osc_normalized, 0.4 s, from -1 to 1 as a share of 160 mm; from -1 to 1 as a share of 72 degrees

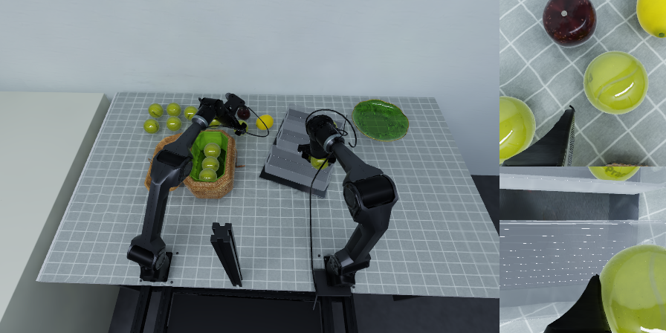R 347 -251 137, 9 -25 -96, -32 -92 21, 62. L 547 71 87, 38 -28 -88, -64 -77 -3, 92. Camera -166 -21 934, 52 2 -86, 3 -100 -1

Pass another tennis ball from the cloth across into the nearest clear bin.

[-0.009, -0.014, -0.129, 0.010, 0.010, -0.004, 0.40, 0.095, -0.061, -0.038, -0.018, -0.029, -0.006, -0.85]
